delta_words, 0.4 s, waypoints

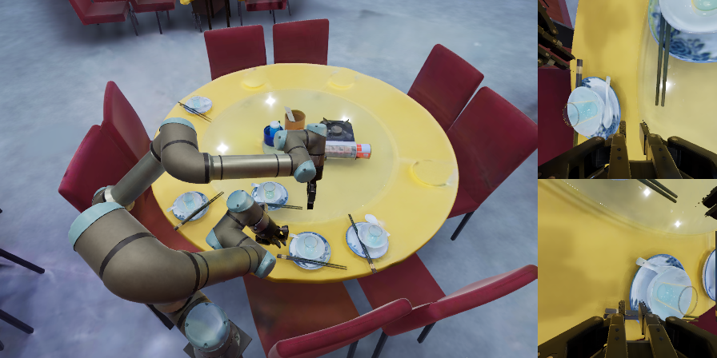R 33 1040 578, 45 89 3, 89 -45 6, 19. L 153 1017 738, -4 87 -49, 7 50 87, 20. Camera 1127, -1 76 65, 100 1 0

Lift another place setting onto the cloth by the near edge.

R right 7 down 10 near 1 cw 1 open 1 L right 3 down 10 near 5 tipaway 0 open 1
